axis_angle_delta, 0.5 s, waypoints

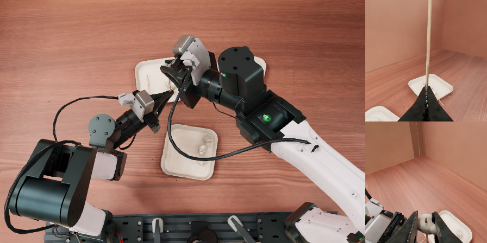R 325 64 317, 53 80 -29, 83 -56 -4, 17. L 322 69 187, 59 -80 7, -80 -59 1, 1. Camera 19 28 894, 31 1 -95, -2 -100 -2

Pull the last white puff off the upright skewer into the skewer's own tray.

right position: -1.6 -2.3 7.1; rotation: 0.60 -0.80 0.00 5.7; gripper: 1.5
left position: -0.2 -0.2 -0.3; rotation: 0.43 0.64 -0.64 1.1; gripper: 0.0
